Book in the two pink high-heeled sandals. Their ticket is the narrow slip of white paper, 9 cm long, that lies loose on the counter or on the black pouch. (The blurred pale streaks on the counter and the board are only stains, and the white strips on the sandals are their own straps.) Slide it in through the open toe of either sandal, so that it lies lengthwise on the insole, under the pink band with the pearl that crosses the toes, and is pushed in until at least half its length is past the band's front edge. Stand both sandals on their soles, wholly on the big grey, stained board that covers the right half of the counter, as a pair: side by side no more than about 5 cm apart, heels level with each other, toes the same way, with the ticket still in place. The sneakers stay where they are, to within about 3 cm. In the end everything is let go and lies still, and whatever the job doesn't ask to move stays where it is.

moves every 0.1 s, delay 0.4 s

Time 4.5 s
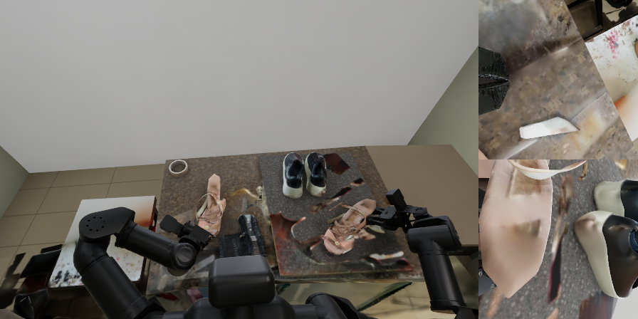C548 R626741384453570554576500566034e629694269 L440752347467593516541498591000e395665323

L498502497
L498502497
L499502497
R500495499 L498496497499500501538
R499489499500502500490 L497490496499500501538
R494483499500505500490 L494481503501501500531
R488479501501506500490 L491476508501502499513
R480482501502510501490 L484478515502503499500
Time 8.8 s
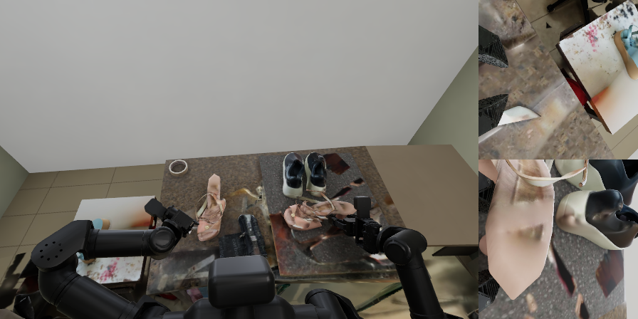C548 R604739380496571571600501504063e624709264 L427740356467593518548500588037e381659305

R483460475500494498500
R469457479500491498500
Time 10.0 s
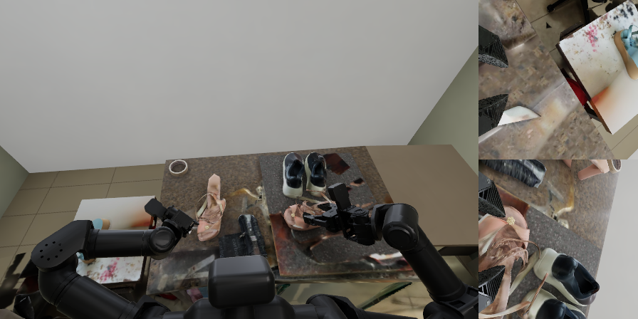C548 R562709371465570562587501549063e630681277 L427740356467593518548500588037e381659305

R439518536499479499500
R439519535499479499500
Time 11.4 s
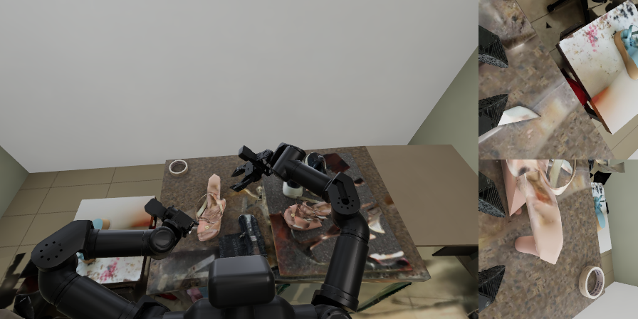C548 R483731417429570506509500600063e576667344 L427740356467593518548500588037e381659305

R500499503
R500498503
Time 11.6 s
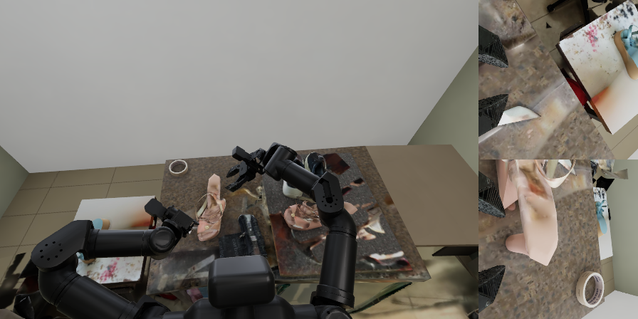C548 R478734419429571503505501600063e568670346 L427740356467593518548500588037e381659305

R500498503
R500498503
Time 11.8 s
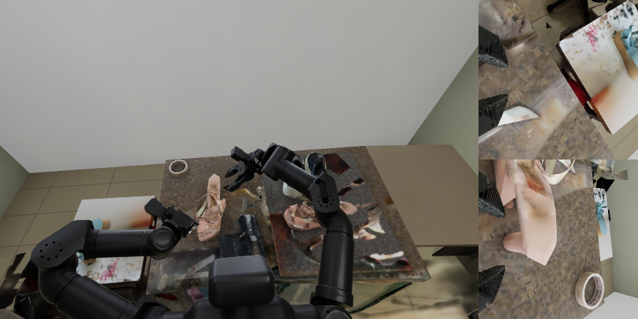C548 R477735420429571502504501600063e567671347 L427740356467593518548500588037e381659305

R500498503
R500498502
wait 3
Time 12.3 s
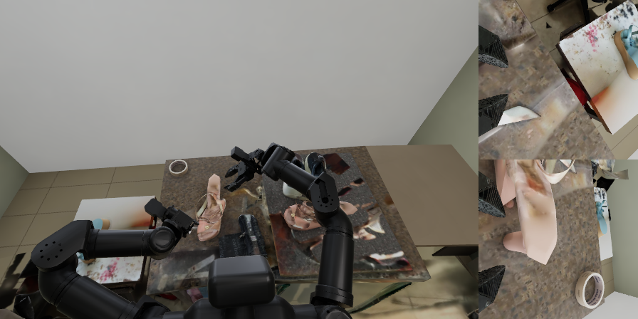C548 R477735420429571502504501600063e566671347 L427740356467593518548500588037e381659305

R493506500
R487513500
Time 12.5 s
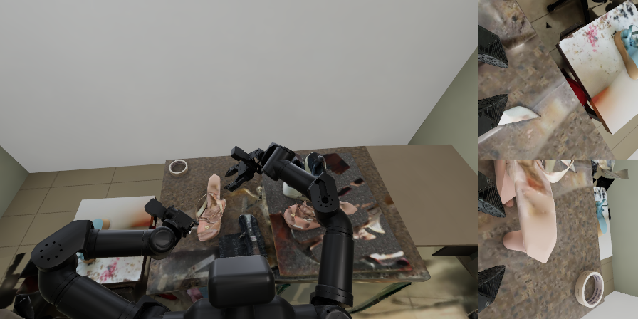C548 R477735420429571503505501600063e566671347 L427740356467593518548500588037e381659305

R480521499
R478525499
R478525498
R479524498
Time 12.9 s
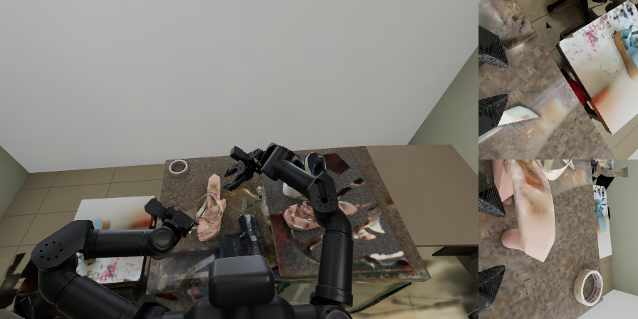C548 R476735421429570504505500600063e565672347 L427740356467593518548500588037e381659305

R484519499
R489515498
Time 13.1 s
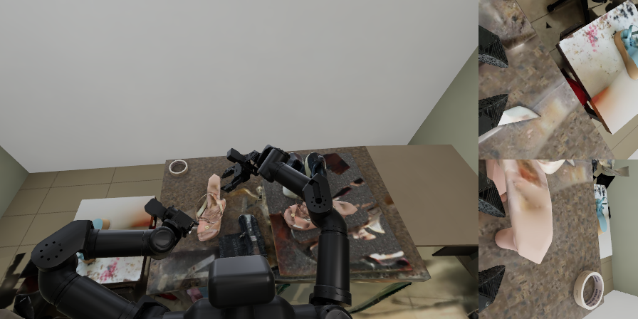C548 R472739421429570504505500600063e561674348 L427740356467593518548500588037e381659305

R495509499500500499460
R498505499500500499460
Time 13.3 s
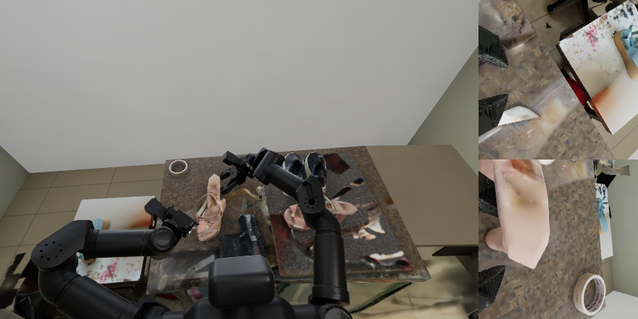C548 R467743421429570503505500600063e557677348 L427740356467593518548500588037e381659305

R500503500500500500460e502505500
R501503501500501500463e503505500
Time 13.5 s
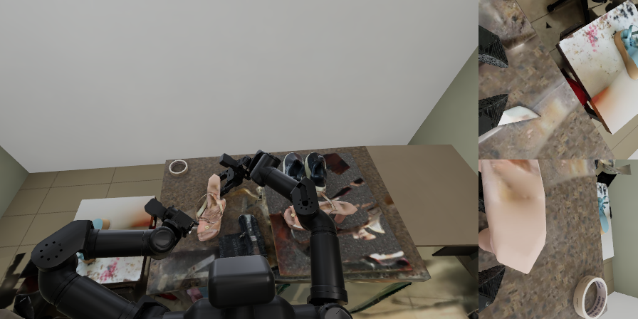C548 R464747421429570503505500600063e554679348 L427740356467593518548500588037e381659305

R501503500500501500466
R502503500500500500466
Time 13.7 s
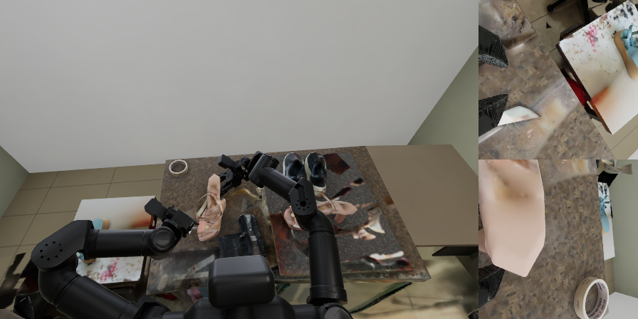C548 R463748421429571503504500600046e553680348 L427740356467593518548500588037e381659305

R502502500500500500466
R502502500
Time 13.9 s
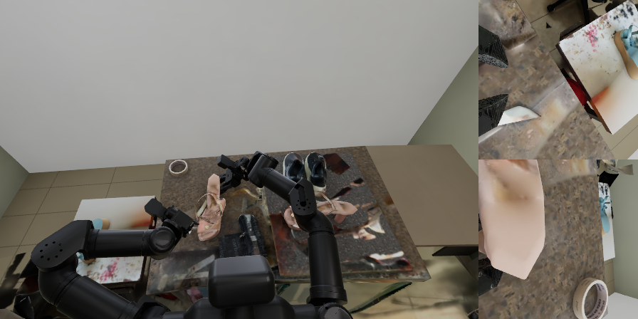C548 R463748421429571503504499600034e553680348 L427740356467593518548500588037e381659305

R501502500
R501502500
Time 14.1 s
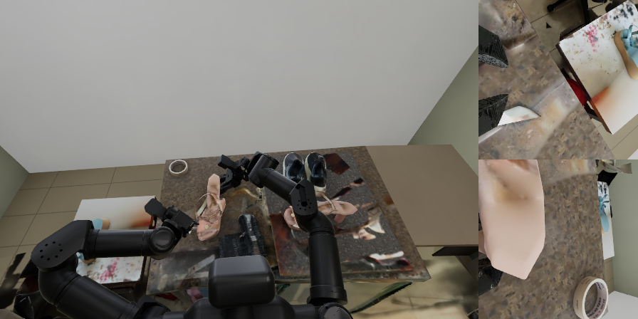C548 R463748421429570504505499600034e553681348 L427740356467593518548500588037e381659305

R501502500
hold
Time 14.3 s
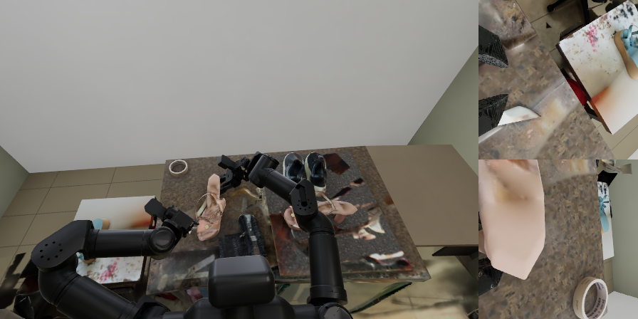C548 R463748421429570504505499600034e553681348 L427740356467593518548500588037e381659305

hold
R501491500
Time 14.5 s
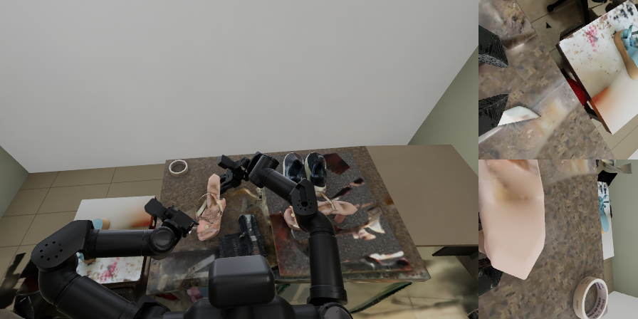C548 R463748421429570504505499600034e553681348 L427740356467593518548500588037e381659305

R501481500
R500469500
R495459500
R493461500
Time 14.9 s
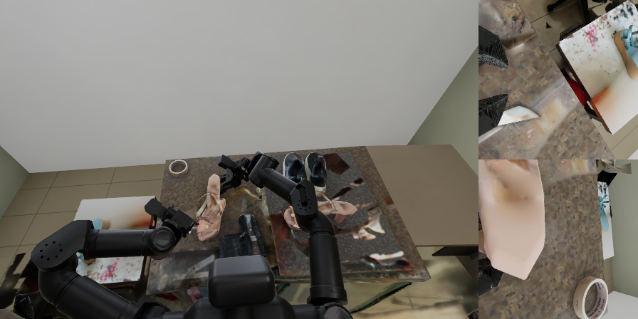C548 R463748421429570504505500600034e553681348 L427740356467593518548500588037e381659305

R493469500
R494480500
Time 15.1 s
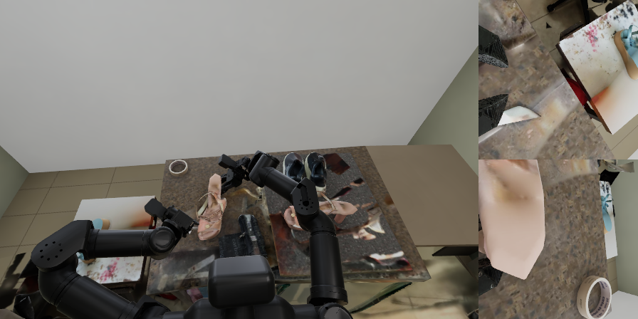C548 R465746421431572504506500600034e554679348 L427740356467593518548500588037e381659305

R494486499
R494489499
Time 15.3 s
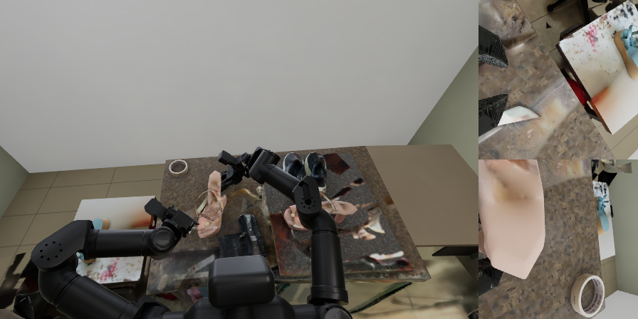C548 R465741421431572504506500600034e555676348 L427740356467593518548500588037e381659305

R494489499
R494489499
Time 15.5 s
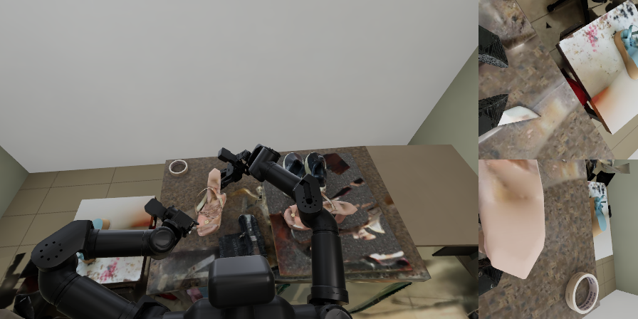C548 R465737421431572504506500600034e555674348 L427740356467593518548500588037e381659305

R494489499
R496492499
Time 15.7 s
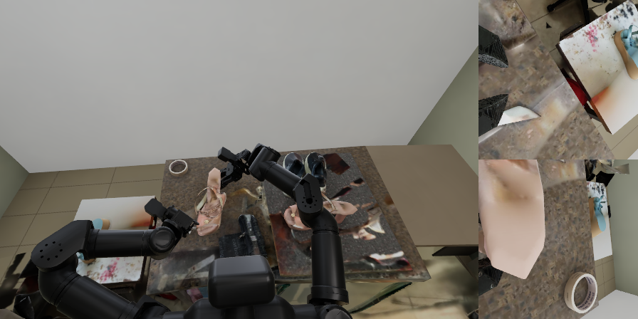C548 R465737421431572504506500600034e555674348 L427740356467593518548500588037e381659305

R497496499
R498498500
hold
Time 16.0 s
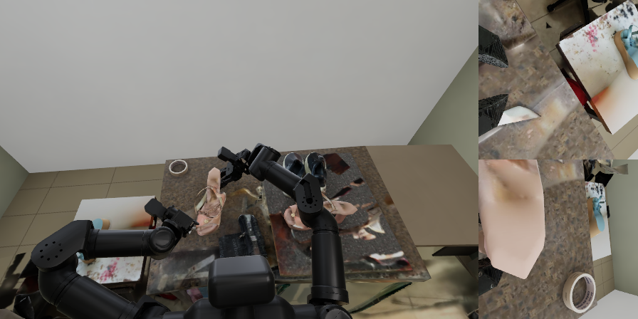C548 R464736421430571504506500600034e555674348 L427740356467593518548500588037e381659305

hold
hold
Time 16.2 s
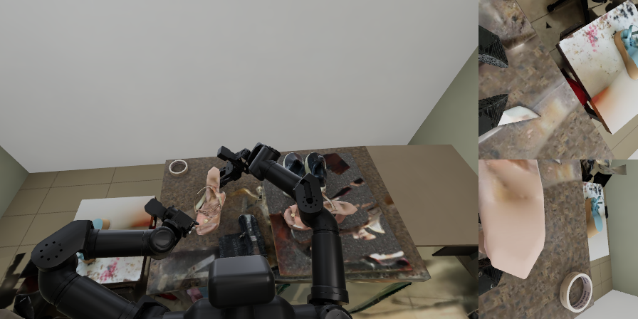C548 R464735421430571504505500600034e555673348 L427740356467593518548500588037e381659305

hold
R505499496
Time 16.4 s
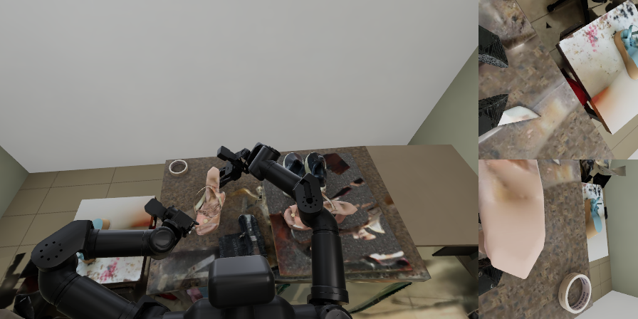C548 R463734421429571504505500600034e555673348 L427740356467593518548500588037e381659305

R510498491500501500490
R519497485500502499490
R525496480500503500490
R533494474500504500490
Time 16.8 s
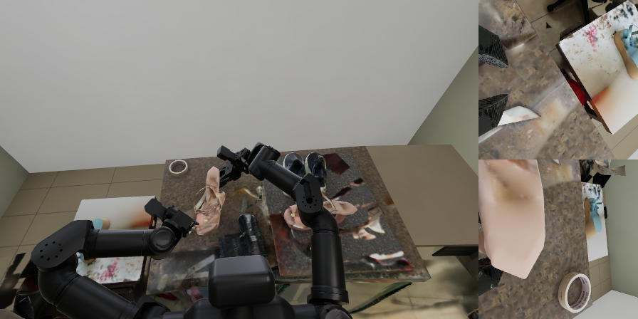C548 R463734421429571504505499600034e555673348 L427740356467593518548500588037e381659305

R540493469500504500490
R544491464500505500490
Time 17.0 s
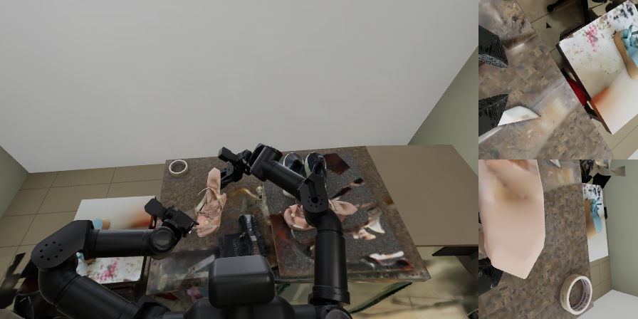C548 R465734418429571504506500600034e560672348 L427740356467593518548500588037e381659305

R547492460500507500490
R547492459501508500490
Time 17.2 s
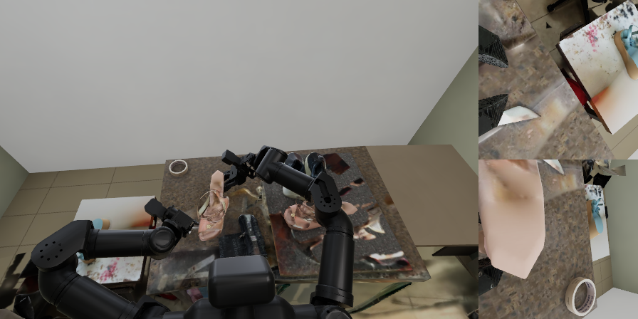C548 R470733413430571506508500600034e569670346 L427740356467593518548500588037e381659305

R545493460501509500490e556504463
R547493456501513501490e556508456
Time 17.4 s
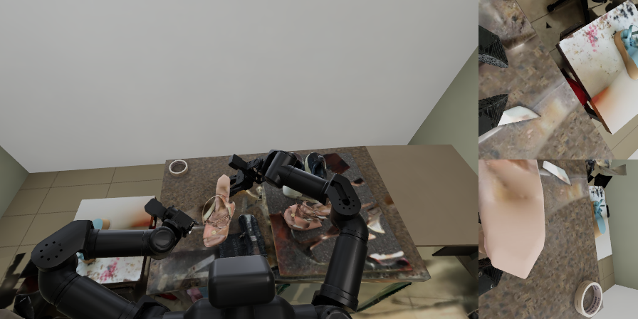C548 R478732406430571508512500599034e581668342 L427740356467593518548500588037e381659305

R549494451500516501490
R552496445500521500490
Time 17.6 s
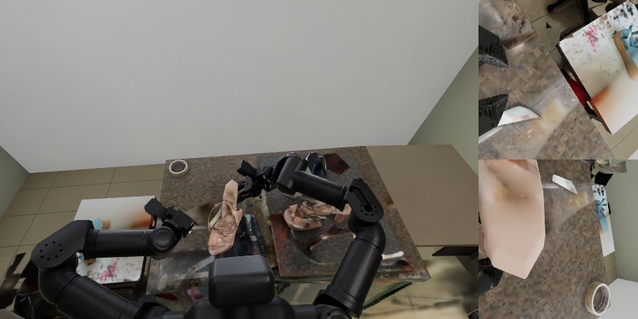C548 R487731398431571512517500599034e593666336 L427740356467593518548500588037e381659305

R551493445501525500490
R550496447501528500490
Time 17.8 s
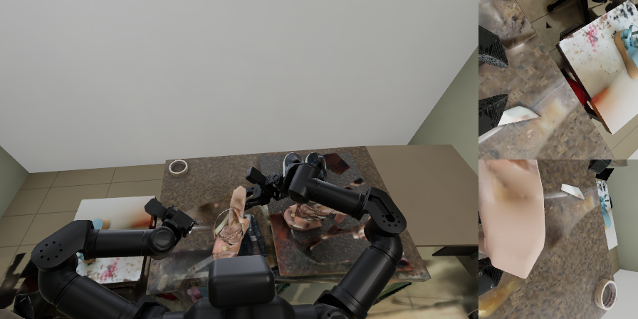C548 R496730389432571518525499597034e604667328 L427740356467593518548500588037e381659305

R549497453501530500490
R555499461501527501490
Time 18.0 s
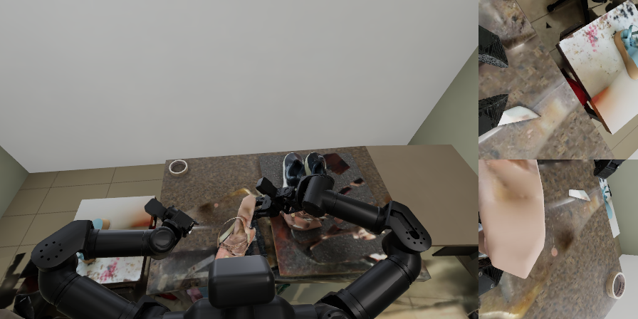C548 R506729378435571527538500592034e615669317 L427740356467593518548500588037e381659305

R561500469501525501490
R561501481501522501490
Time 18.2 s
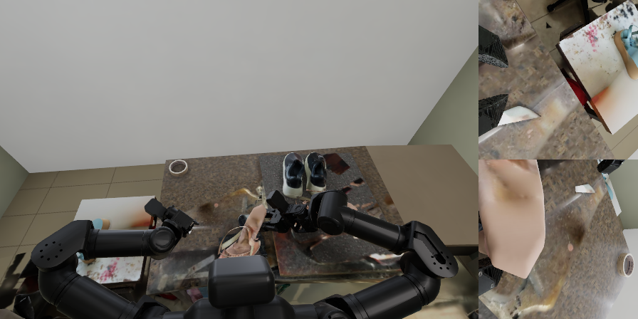C548 R516728367442571539556499583034e623671303 L427740356467593518548500588037e381659305

R554501489501517501490
R556501495501516500490
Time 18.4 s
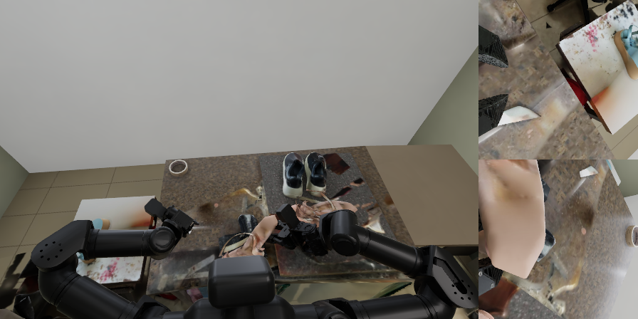C548 R526728357452571551572499570034e628676288 L427740356467593518548500588037e381659305

R559502497500515500490
R564502502501514501490
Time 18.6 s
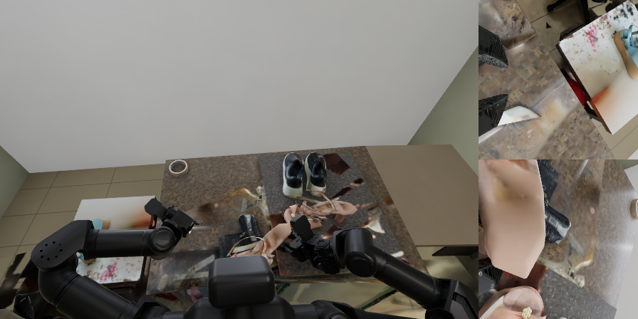C548 R538728351460571558582499557034e630683271 L427740356467593518548500588037e381659305

R568502505501514501490e479530464
R568502505501513501490
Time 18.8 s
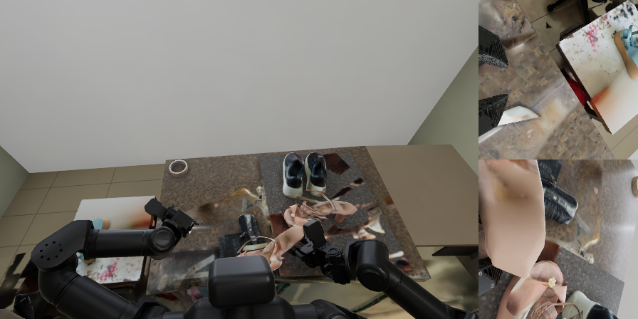C548 R549729348467571562588499548034e628688257 L427740356467593518548500588037e381659305

R566502506501512501490
R561501506501512501490e488509484
